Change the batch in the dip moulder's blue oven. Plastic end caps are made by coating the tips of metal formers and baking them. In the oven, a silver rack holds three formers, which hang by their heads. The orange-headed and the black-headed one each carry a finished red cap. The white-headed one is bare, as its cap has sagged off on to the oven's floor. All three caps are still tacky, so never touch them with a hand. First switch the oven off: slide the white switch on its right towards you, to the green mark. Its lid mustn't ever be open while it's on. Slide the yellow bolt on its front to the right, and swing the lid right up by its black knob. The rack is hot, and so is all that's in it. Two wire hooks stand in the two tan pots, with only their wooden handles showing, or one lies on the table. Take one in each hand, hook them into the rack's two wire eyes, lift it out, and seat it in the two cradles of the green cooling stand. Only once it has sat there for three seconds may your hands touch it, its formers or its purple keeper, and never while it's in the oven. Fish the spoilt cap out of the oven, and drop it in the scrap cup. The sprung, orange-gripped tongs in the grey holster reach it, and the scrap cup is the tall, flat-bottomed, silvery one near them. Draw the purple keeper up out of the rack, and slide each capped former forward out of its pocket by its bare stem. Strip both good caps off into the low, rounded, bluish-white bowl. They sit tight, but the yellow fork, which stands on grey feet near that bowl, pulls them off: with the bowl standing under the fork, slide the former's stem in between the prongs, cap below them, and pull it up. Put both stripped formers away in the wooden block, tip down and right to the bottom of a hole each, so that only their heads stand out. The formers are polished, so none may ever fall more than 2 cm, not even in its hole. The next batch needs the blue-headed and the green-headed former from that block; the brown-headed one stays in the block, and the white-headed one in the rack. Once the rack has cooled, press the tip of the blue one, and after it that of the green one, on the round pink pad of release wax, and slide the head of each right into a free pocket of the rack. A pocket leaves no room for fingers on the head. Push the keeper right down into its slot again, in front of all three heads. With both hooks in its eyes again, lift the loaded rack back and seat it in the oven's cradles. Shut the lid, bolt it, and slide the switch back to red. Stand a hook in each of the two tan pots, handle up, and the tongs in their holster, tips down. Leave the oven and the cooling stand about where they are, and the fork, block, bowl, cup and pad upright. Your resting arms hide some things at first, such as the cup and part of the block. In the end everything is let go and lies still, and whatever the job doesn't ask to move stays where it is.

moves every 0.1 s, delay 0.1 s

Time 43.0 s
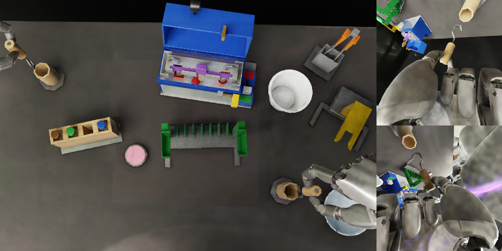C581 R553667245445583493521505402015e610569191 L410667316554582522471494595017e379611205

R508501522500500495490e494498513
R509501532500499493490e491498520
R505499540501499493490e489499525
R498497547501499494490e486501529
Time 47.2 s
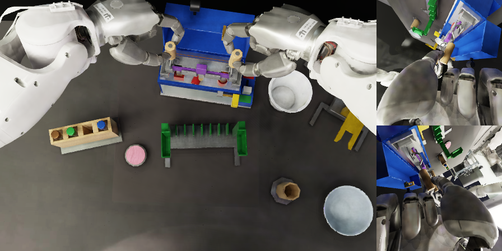C581 R518659307444582490529508405015e586590230 L489659312554583485545487588017e406613235

R501499506 L503499505
R501494503e504506498 L502493503
R500488500e508503496 L501488501
R501487500 L500486500
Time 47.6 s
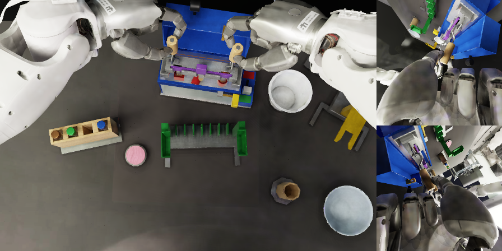C581 R518657308443582489529508405015e587591230 L490656314554583484545487588017e407612236

R500487500 L499486500
R500492501 L500491500
R500497501 L500497500
hold
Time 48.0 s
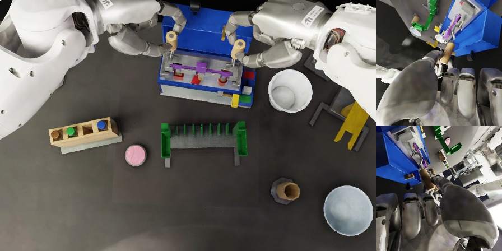C581 R518654308444582490529508405015e588589229 L489653314554583484545487588017e406610235

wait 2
R499493500 L500493500
R499487500 L500488500
R500486500 L501486500
R500486500 L501486500
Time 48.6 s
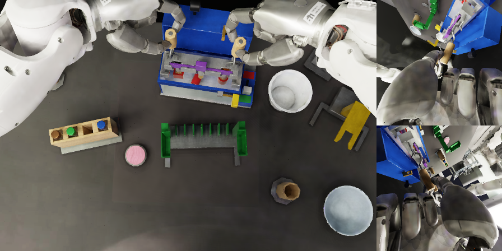C581 R518649308444582489529508405015e588588229 L489649314554583484545487588017e406609235

R500491501 L500491500
R500491501e505504498 L500491500
R500487500e506504496 L500487500
R501487500 L501485500
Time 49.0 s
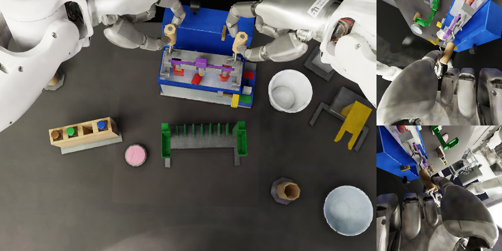C581 R518645308443582489529508405015e590587228 L489644314554583484545487588017e405607235

R500486500 L501486500
R500488500 L500488500
R500488500 L500488499
R500487499 L500487499
